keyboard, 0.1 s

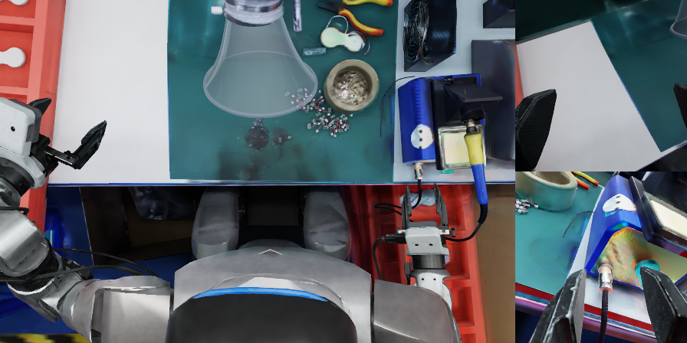R 263 668 -34, 1 27 96, 90 -41 10, 37. L -270 531 76, 34 61 71, 92 -4 -40, 82. Camera 734, -3 100 0, 100 3 0

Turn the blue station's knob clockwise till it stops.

R> a4 r1 s1 j1 x1
